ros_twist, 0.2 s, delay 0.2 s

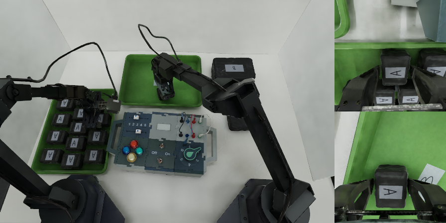R 446 37 26, -1 -1 -100, 94 34 -2, 58. L 315 299 32, 0 0 -100, -100 0 0, 59. Camera -3 0 746, 44 3 -90, 1 -100 -2

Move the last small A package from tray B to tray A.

right_twist: {linear: {x: -0.025, y: -0.104, z: 0.111}, angular: {x: 0.03, y: 0.00, z: -0.06}}
right_gripper: {position: 0.053}
left_twist: {linear: {x: 0.031, y: -0.063, z: 0.192}, angular: {x: -0.11, y: 0.00, z: 0.00}}
left_gripper: {position: 0.058}
